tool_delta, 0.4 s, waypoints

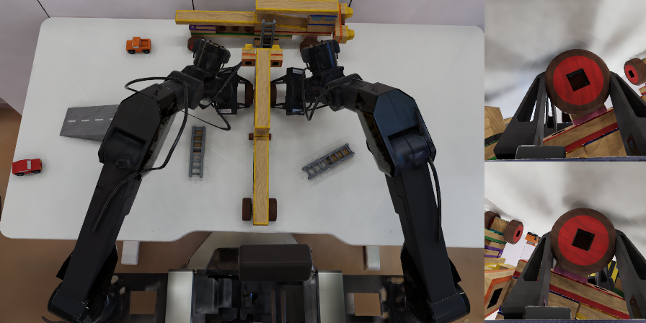R 81 924 486, -65 71 28, 0 37 -93, 51. L 15 923 486, 63 72 29, 1 -38 93, 51. Camera 954, 0 95 32, 100 0 0

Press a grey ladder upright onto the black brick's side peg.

R499500501500499500516 L498501500500499500516
